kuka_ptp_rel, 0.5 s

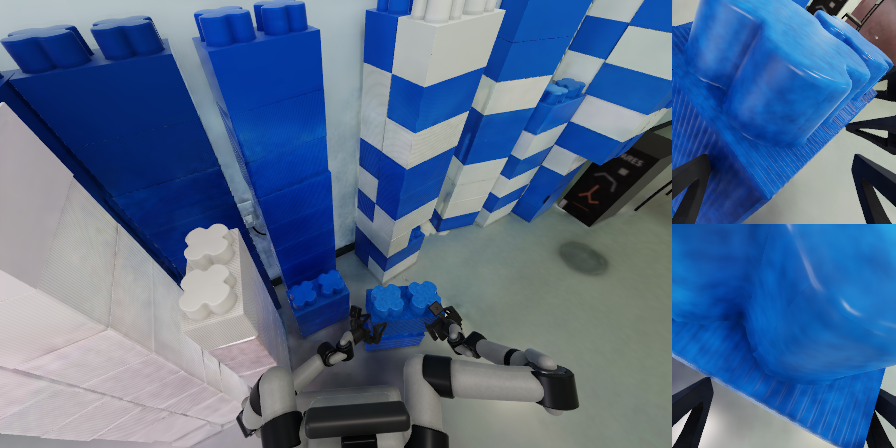R joints -3 114 -39 -128 55 -8 5, 357 -380 471, 68 15 -72, 46 -85 26, 90. L joints 3 33 -52 -126 43 15 9, 354 -133 498, 54 -81 -24, -62 -57 53, 90. Camera -51 25 1546, 67 -3 -75, -7 -100 -3

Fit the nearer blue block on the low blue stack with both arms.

R: PTP_REL {A1 -3.81, A2 -7.95, A3 8.77, A4 -1.64, A5 2.97, A6 13.83, A7 -0.83}
R: GRIP(89.8)
L: PTP_REL {A1 1.39, A2 -1.54, A3 7.25, A4 0.09, A5 -1.39, A6 -3.04, A7 -2.28}
L: GRIP(89.5)
